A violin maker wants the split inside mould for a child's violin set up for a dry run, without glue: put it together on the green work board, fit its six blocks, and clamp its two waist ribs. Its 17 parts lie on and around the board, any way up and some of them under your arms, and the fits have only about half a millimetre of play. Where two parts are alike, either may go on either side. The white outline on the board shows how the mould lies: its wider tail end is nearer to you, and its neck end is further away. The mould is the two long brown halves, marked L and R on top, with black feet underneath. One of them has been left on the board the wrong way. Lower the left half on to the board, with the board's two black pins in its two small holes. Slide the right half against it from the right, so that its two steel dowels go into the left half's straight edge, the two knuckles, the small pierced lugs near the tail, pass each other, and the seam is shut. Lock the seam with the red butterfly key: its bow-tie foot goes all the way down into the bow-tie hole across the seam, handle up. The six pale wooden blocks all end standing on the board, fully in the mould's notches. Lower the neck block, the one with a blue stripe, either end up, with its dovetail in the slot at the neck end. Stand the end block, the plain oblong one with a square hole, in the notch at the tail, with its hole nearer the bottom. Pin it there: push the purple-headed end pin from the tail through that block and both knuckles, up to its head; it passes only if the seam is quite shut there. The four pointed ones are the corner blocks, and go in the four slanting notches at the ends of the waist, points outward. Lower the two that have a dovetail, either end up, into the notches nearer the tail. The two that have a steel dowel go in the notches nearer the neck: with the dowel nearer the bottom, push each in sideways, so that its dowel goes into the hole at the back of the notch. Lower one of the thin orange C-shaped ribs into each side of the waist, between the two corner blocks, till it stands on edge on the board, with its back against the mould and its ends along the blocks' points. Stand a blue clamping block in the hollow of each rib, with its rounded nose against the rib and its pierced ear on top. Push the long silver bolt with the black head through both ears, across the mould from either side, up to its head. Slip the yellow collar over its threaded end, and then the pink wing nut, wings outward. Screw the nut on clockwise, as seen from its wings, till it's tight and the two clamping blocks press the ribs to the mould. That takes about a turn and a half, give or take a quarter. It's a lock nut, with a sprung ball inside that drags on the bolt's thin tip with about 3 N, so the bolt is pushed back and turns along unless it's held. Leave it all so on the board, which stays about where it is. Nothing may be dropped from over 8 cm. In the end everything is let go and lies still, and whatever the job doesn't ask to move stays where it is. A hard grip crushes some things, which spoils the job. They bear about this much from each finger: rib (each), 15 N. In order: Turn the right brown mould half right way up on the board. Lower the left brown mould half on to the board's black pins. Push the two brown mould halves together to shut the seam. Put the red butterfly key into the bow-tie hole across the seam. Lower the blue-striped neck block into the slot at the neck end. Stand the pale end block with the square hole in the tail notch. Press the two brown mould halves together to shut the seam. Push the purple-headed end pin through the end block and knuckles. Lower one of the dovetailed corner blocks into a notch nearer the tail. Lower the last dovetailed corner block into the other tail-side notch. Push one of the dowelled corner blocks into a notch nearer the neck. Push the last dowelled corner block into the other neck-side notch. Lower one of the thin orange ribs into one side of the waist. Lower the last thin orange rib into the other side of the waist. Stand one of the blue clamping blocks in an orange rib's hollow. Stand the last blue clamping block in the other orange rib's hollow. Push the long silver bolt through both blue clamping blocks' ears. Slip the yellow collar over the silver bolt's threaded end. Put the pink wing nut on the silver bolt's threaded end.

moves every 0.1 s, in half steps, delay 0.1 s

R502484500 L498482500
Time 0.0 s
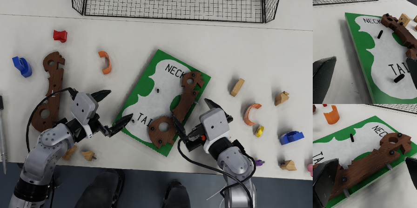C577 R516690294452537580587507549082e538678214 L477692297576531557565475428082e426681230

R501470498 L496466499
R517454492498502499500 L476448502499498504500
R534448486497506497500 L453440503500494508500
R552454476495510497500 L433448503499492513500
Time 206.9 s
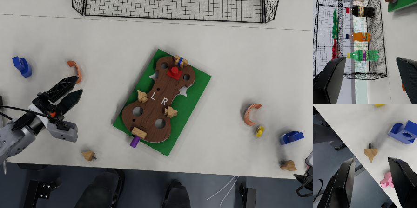C577 R577688259462586533568502574040e561635213 L454675304567518572498597478059e404634244

L471496499470474470500
L469498499468474470500
L469498499469474472500
L467498498469474472500
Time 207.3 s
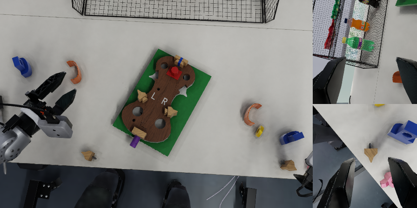C577 R577688259462586533568502574040e561635213 L450673304560519578516592465059e404631243

L467500498469476472500
L465500498467476471500
L465500498467476471500
L463500498467476471500
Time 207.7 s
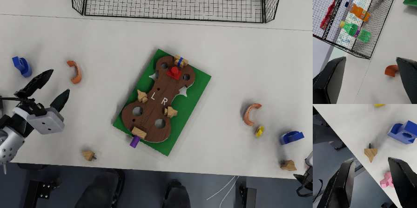C577 R577688259462586533568502574040e561635213 L445671304552523582536581454059e405626242

L463500498467476471500
L463500498467478471500
L458500497467478471500
L456500498467478471500
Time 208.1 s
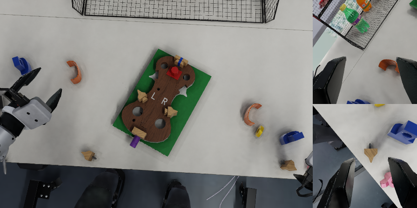C577 R577688259462586533568502574040e561635213 L441669304547530583555564446059e407621241

L455498500467478471500
L455498500465478471500
L453496501467480471500
L451494501467480471500
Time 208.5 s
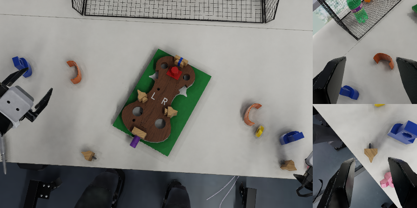C577 R577688259462586533568502574040e561635213 L435668304545540580571538441059e409617240

L451494501469482472500
L453496503472484478500
L459498501477486483500
L469500499486490491500
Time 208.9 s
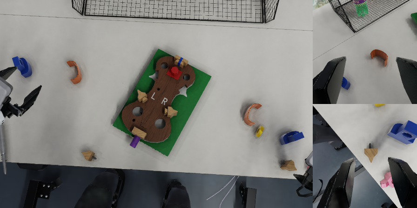C577 R577688259462586533568502574040e561635213 L430666305547545576580516442059e410615238

L471500499488492494500
L471502499486492493500
L467500499486490491500e491506486
L467498501486490491500e490508484
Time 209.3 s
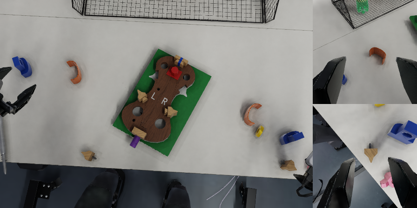C577 R577688259462586533568502574040e561635213 L428665305548546575582507443059e409615238

L467506498484492493500
L467520491483492498500
L476510495492494500500
L483506498496496501500
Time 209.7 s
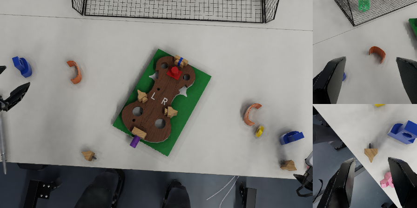C577 R577688259462586533568502574040e561635213 L425665305548549573583500444059e408615236

L485504499
L485504499
L487504499
L490502500
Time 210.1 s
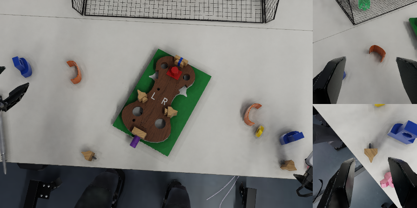C577 R577688259462586533568502574040e561635213 L425665305548550572584500445059e408616236

L492502500
L494500499
hold
hold
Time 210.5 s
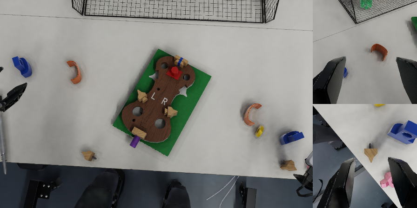C577 R577688259462586533568502574040e561635213 L424665305547550573584500446059e408616236

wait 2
R497514505
R494528508
R490538511
R492538508
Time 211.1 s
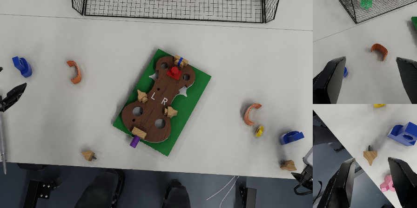C577 R576690260462586534568501573040e561636214 L424665305547550573584500446059e409615236

R495530505
R497526503
R497522503
R495522503
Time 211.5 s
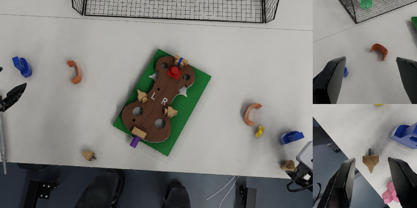C577 R575696261462586534569502573040e561639215 L424665305547550573584500446059e409615236

R497518503
R496518501
R494518501
R494514501
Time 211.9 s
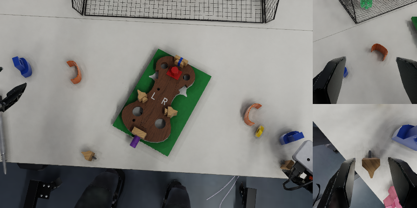C577 R574698262462586534569501573040e561641215 L424665305547550573584500446059e409615236

R496510501500496498470
R496508501500496500470
R496506501500498500481
R498506499500498500489
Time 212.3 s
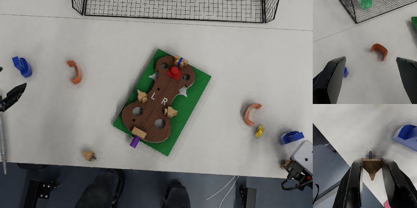C577 R574699262462586534568501573021e561641216 L424665305547550573584500446059e409615236

R498506499498498500489
R498504500498498500489
R498504500
R498504500
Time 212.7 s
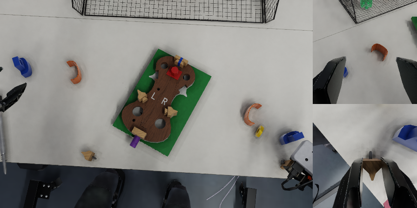C577 R574699262462586534568501573021e561641216 L424665305547550573584500446059e409615236

R498504500
R498504500
R498504500
R498504500
R496504501
R498504499
R496488501
R494472501
R480460513500500500490
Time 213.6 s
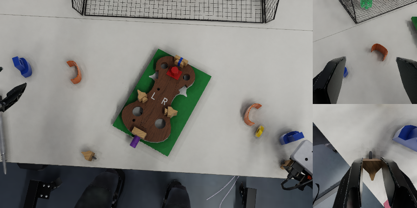C577 R574698262462587533568502574021e561640215 L424665305547550573584500446059e409615236

R468452528504504499490
R444462544504506501490
R432474551502506501490
R431482549502506501490
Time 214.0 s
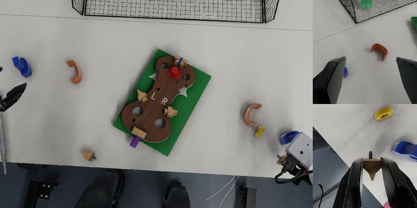C577 R566692267464587534569501572021e561635214 L424665305547550573584500446059e409615236

R435484548502508501490
R431484549502508501490
R430484553502508501490
R428484552502506501490
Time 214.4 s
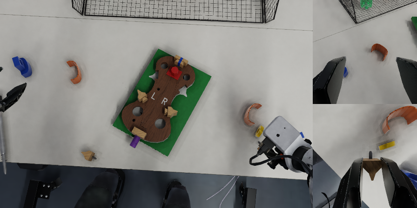C577 R557691274465587535573501569021e561634217 L424665305547550573584500446059e409615236

R430484551502506500490
R432482551502506500490
R430484551502508500490
R430482551502508500490
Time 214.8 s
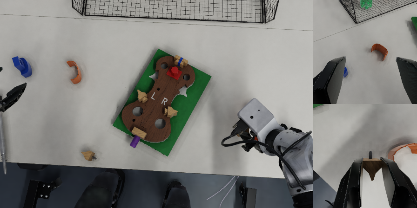C577 R543689283468587537576501565021e560637225 L424665305547550573584500446059e409615236

R431482549502508501490
R432480551502508501490
R432480553502508501490
R434478552504508499490
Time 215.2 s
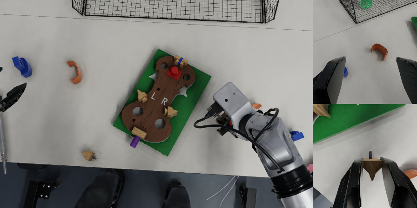C577 R531688291469587537578501562021e556640235 L424665305547550573584500446059e409615236

R440482549504508499490e460520559
R443484546504506501490e459518553
R453482544504506501490
R469480542507506496490
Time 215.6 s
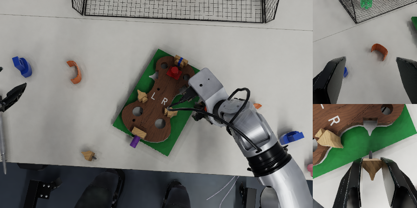C577 R521688297470588537580503560021e550644243 L424665305547550573584500446059e409615236

R480482527506504499490
R483492523506502501490
R484496520506500501490
R478500521506498501490
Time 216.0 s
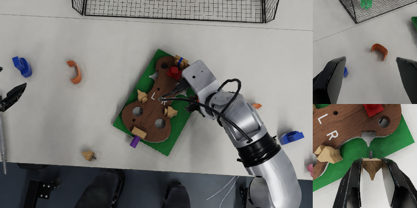C577 R519688300472588538582502557021e546645247 L424665305547550573584500446059e409615236

R485500522508498498490
R486500520506498499490
R486500518506498501490
R486500518506498501490
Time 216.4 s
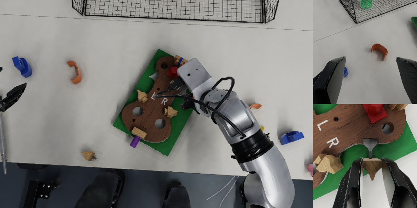C577 R517691302472588538583502556021e544646248 L424665305547550573584500446059e409615236

R486496518506496501490
R489494513506496499490
R490492511506496499490
R488486511506496501490
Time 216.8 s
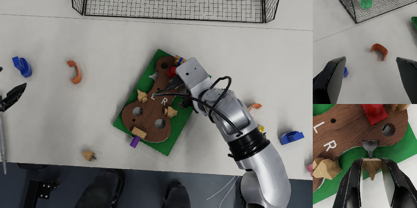C577 R516692303472588539583501556021e543646249 L424665305547550573584500446059e409615236

R490486511506496501490
R490486511506496501490
R490486511506496501490
R492488508
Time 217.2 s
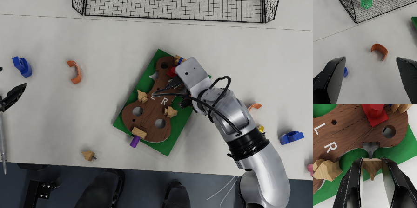C577 R516692303472587540583501556021e543646249 L424665305547550573584500446059e409615236

R493490506
R495494503
R499496502
hold
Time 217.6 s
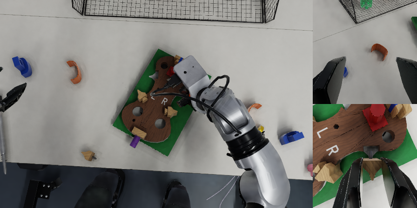C577 R515691304472587540582500557021e543646249 L424665305547550573584500446059e409615236

hold
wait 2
R501502504
R497506507502498500490
R499510506
